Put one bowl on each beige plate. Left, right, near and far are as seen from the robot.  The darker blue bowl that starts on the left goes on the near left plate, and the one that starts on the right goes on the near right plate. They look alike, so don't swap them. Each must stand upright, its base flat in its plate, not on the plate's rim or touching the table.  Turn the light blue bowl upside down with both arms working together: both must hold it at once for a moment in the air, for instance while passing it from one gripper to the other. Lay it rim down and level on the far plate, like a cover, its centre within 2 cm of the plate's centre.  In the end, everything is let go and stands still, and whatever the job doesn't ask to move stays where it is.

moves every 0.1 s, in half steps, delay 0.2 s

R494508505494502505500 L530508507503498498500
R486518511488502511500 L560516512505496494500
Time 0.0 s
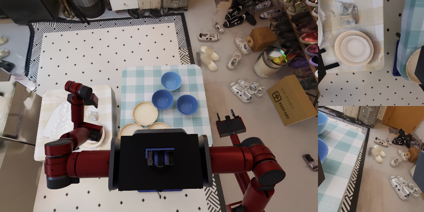C570 R609769335495535594593469517078e616739201 L391771345499600499600502503078e392749300

R473522518484502515500 L592526518507496490500
R469528521480504517500e574530562 L613532523510494487500
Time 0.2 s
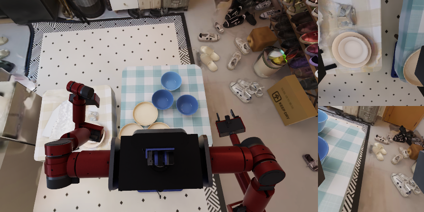C570 R608771335495539592595473517078e619741203 L397772347501600501600499505078e395750300

R464530525479504521500e574536577 L623534523509494486500
R463536528476502521500 L624534521509494486500
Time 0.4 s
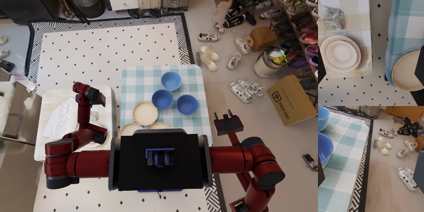C570 R604775337494546588597483516078e625744209 L408775350505600506600495508078e401752298

R460534530474504522500 L624534521510494487500
R462532529474504522500 L624534521510494487500
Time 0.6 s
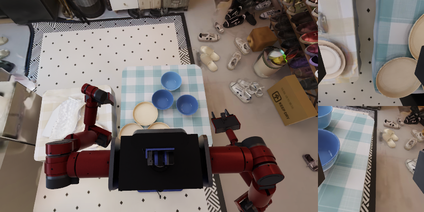C570 R602779339492553584598490516078e630747215 L418778352509599509599490510078e407753296

R461528532478504524500 L621534521508494487500e567506472
R463534531475506524500 L621534521508494487500e565502473
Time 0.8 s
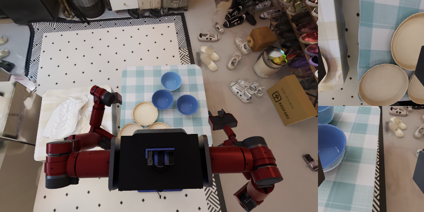C570 R597784342487563577599502514078e632753226 L434782355514598515598484512078e415754293

R463534531475506524500 L626532520509494486500
R463532531475506524500 L623534520510492487500
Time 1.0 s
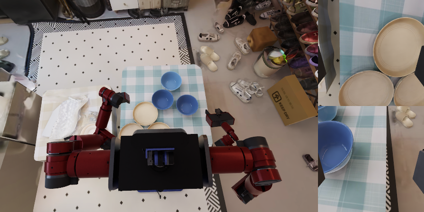C570 R594787344484567572599510512078e631755232 L444785358517597517597480514078e420754291

R466530528476506521500 L620534519510492487500
R468528527480506520500 L620532519509494488500
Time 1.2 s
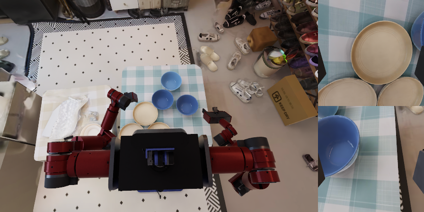C570 R589793347478574564597523507078e629759242 L460790361522595524595473517078e426754288

R474522522485504516500 L598526516507496490500e514494505
R480518517487504512500 L577520512506498491500e498496511
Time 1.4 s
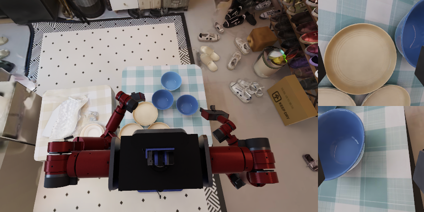C570 R586795349475577559596529504078e628760247 L470792363525593527593469518078e429754287

R490508510492502506500 L533512507
R498500504 L507502500
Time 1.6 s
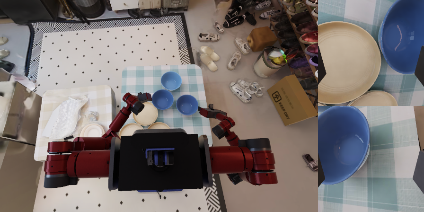C570 R583799351471579554594535500078e627761252 L482795365529591530592464519078e431753287

L500500500
hold
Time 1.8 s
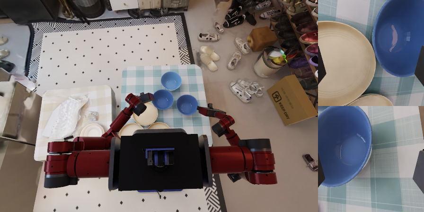C570 R583799352470579553593536499078e626762253 L483796365529591530592464518078e431753288

hold
R492520513500500500490 L509524506500498500491
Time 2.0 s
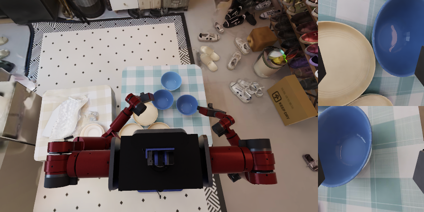C570 R583799352470579553593536499078e626762253 L483796365529591530592464518078e431753288

R487540525500500500490 L521548511500498500491
R481556537500500500480 L526566515498500501480
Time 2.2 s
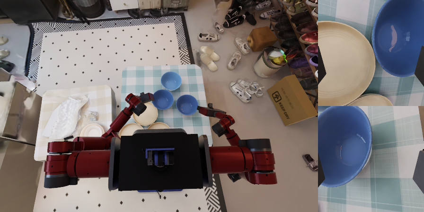C570 R583799353470579553593536499075e626762254 L483797366529591531591464518075e431753288

R477568545500500500482 L530578520500500503482e493486530
R479558539500500500481 L525568519500500503481e491484534
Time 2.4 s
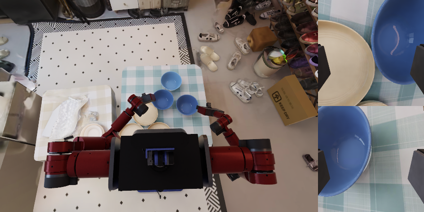C570 R581805356470579553593536499063e624762255 L486803367529591531591464519064e431752289

R481546532500500500486 L513558520500502503485
R484536525500500500488 L510544517500500500487
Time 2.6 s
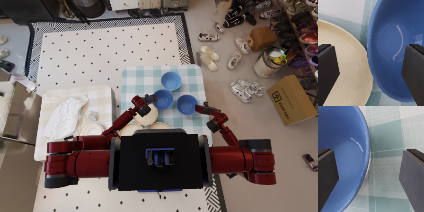C570 R578813361470579554593536499044e621763259 L490813369529591530592465519044e431750292

R486530521500500500491 L510534513500500500491
R493516510500500500465 L506518508500500500465
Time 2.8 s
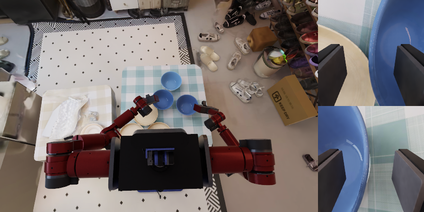C570 R576817364470579554593536499035e619763262 L491818371529591530592465519035e431748295

R497504502500500500467 L502502503500500500467
R500500500500500500484 L500500500500500500484
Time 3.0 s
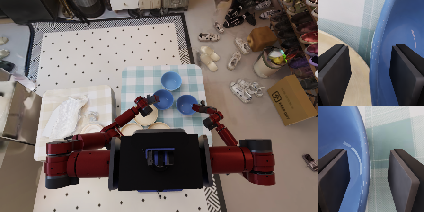C570 R576819365470579554593536499024e618763263 L492820372529591530592465519024e432747296

R500500500500500500495
R500500500500500500495
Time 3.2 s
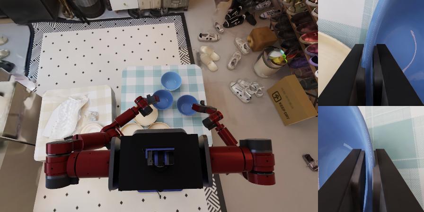C570 R576819366470579554593536499005e618763263 L492820372529591530592465519004e432747296

R500500500500500500495
R500472500 L500472500
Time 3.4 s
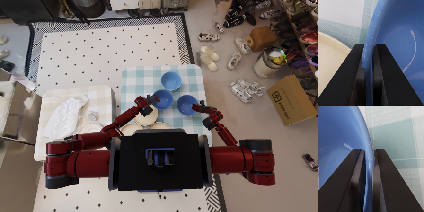C570 R575819366470579554593536499005e618763263 L492820372529591530592465519003e432747296

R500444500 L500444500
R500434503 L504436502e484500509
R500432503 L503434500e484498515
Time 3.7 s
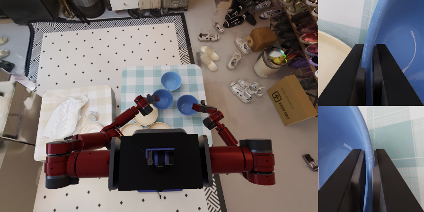C570 R576815365470579553593535499005e618763263 L492816372528591530592465519003e432747296

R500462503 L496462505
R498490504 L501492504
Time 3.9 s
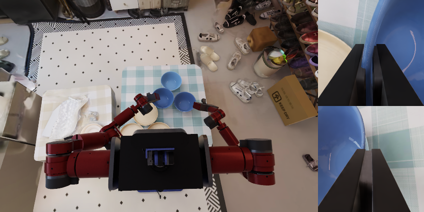C570 R576807365470579553593536499000e619763265 L492807372528591530592465519003e430747297

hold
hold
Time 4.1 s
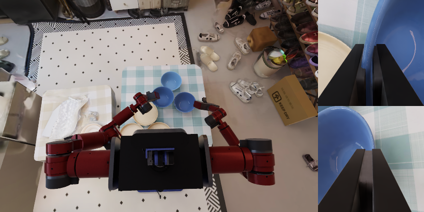C570 R576805366470579554593536499000e619763265 L492806372529591530592465519003e430747298

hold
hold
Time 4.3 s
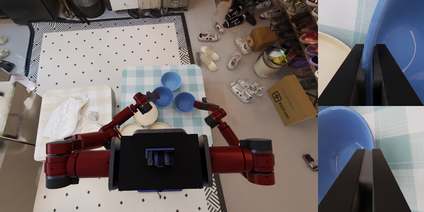C570 R576805366470579554593536499000e619763265 L492806372529591530592465519003e430747298

hold
R500504497500500500540
R501506494500500500540
R503508490500500500540
R503510490500500500524
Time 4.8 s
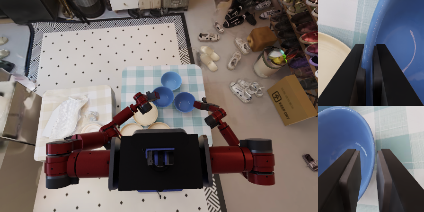C570 R575805365470579554593536499023e619763265 L492806372529591530592465519003e430747298

R502510493499498498508
R502508493
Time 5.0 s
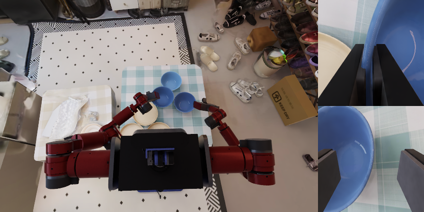C570 R576807364470579554593536499056e619763263 L492806372529591530592465519003e430747298

R495520506500500500490
R487536520500500500490
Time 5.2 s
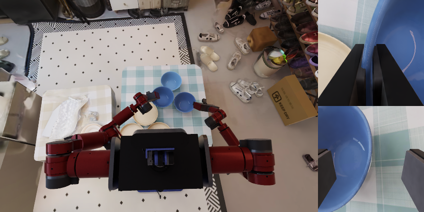C570 R576807364470579553593536499057e619763263 L492806372529591530592465519003e430747298

R487538525500500500487
R487536525500500500489
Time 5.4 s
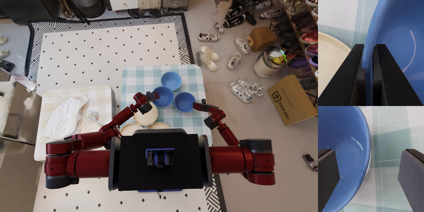C570 R575811366470579553593536499049e618763264 L492806372529591530592465519003e430747298

R487532522500500500490
R487528520500500500492
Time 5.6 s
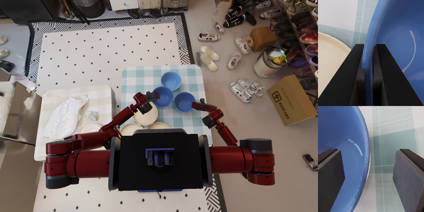C570 R574814368470579554593536499041e617763266 L492806372529591530592465519003e430747298

R493516510500500500465
R500504503500498500467
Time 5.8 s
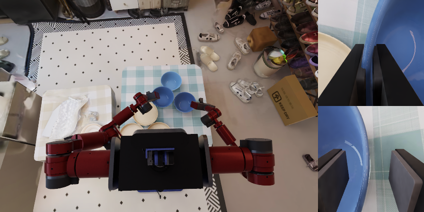C570 R572818370470579554593536499034e616763268 L492806372529591530592465519003e430747298

R500500500500498500484
hold
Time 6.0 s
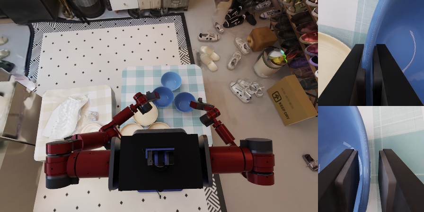C570 R572819371470579553593536499004e615763269 L492806372529591530592465519003e430747298

hold
hold
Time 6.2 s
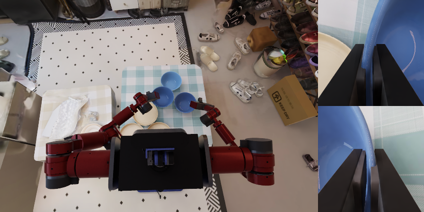C570 R572819371470579553593536500004e615763269 L492806372529591530592465519003e430747298

R500472500
R500444500
R500434503
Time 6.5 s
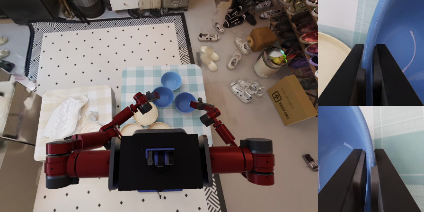C570 R572818371470579553593536500004e615763269 L492806372529591530592465519003e430747298

R500434503
R500460503
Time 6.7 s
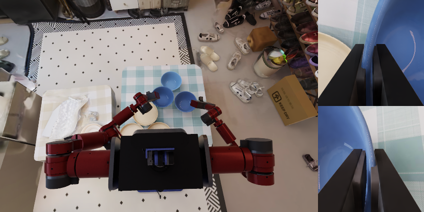C570 R572810371470579553593536500004e616763270 L492806372529591530592465519003e430747298

R500488503
hold
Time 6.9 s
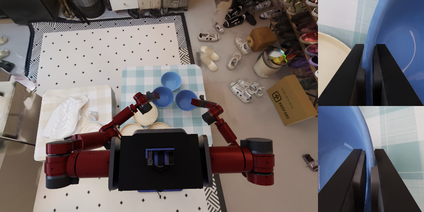C570 R572806371470579553593536500004e616763271 L492806372529591530592465519003e430747298

hold
hold
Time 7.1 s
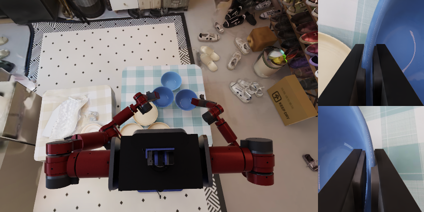C570 R572805371470579553593536500004e616763271 L492806372529591530592465519003e430747298

L484500482500514500497
L469500466500530500497
R477500480500494500496 L450504450500542500497
R454500459500486500496 L437504440500552500497
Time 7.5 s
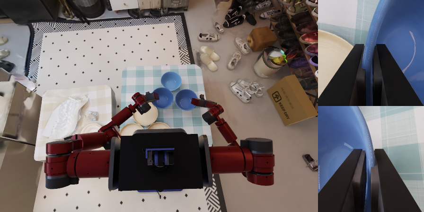C570 R572805371470579553593536500004e616763271 L490806370531591528593465511003e427749297

R430502438500476500496 L432504436501554502497
R415502424500472500496 L430504435501554502497
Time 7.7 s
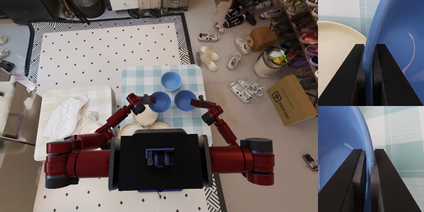C570 R569805368468579552593536503004e616763269 L485806364536591522593464494003e419753295

R407502417499470498496 L429504433500556500497
R404502417499470498496 L430504435500556500498
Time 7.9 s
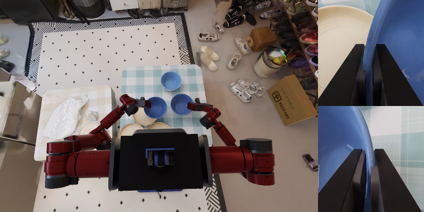C570 R558805359462579548592536514004e614763266 L476806355541591512588464469003e408755294

R404500417500470500496 L429502436501556502498
R406500416500468500496 L429502436500556503498
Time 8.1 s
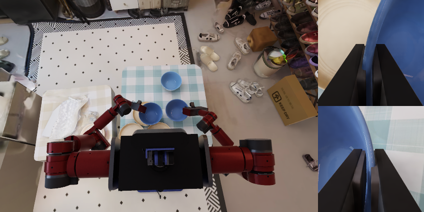C570 R548805350457579543590535524004e612764263 L470806348543590502579464451003e399756293

R406500416500468500496 L429502436500556503498
R404500417500470500496e489500498 L432502436501556502498
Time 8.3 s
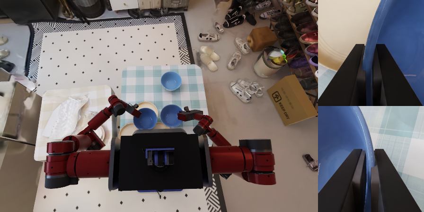C570 R538805341453579538587535535004e610764260 L462806340542591493567464435003e392755293

R408506419500470500496e490498507 L433508438501552502498
R415512424502470499496 L434516440500552500498
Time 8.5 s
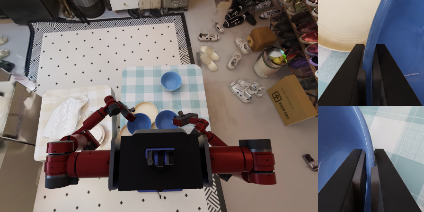C570 R527805332449579532582535544004e608764260 L455806333539591484551465421003e385753293

R448538454500484500496 L461542465500530500498
R482564483 L486566491500506503498
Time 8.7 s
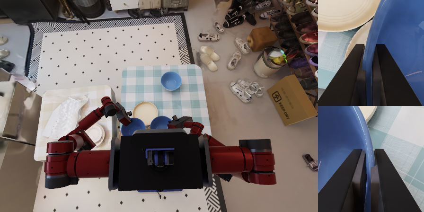C570 R518806324446579527577534554004e606764260 L449808326535591477534465413003e380752292

R498556494e518498511 L495554494
R502538496e520498520 L499534496e513512488
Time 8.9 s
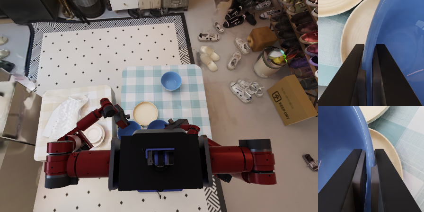C570 R516813322444579526576535555004e606764260 L447815326534591477532465412003e379753291

R504520502 L500516497e510510490
R503506500 L503504498
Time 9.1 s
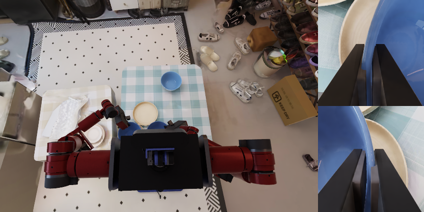C570 R515816322445579526576535555004e607764260 L447817325534591476532465412003e380753290

hold
hold
